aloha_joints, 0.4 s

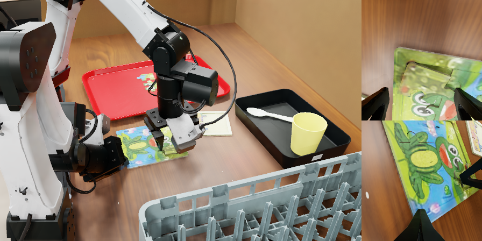R joints 74 88 11 32 31 -21, 155 0 18, 64 46 -62, 77 -30 57, 0. L joints -39 114 75 -52 -5 38, 275 30 27, 4 7 -100, -98 -20 -5, 63. Camera 101 -631 570, 23 78 -58, 96 -28 0
[-0.688, 1.994, 1.317, -0.910, -0.092, 0.667, 0.68, 1.291, 1.536, 0.197, 0.560, 0.540, -0.364, 0.00]

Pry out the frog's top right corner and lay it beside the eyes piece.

[-0.668, 1.931, 1.272, -0.868, -0.027, 0.909, 0.68, 1.292, 1.545, 0.192, 0.550, 0.527, -0.363, 0.00]
